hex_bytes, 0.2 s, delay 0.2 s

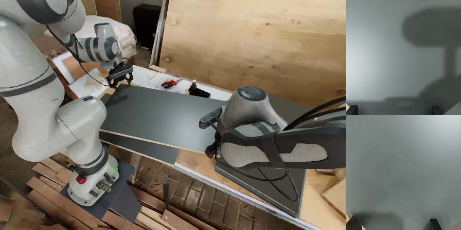R 186 617 327, -4 100 7, 83 -1 56, 76. L -293 620 739, 4 100 -8, -83 -1 -56, 76. Camera 744, 0 76 65, 100 0 0

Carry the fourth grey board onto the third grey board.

6BF9ED7D27FA7F377E96E99172982380F7FB78096E
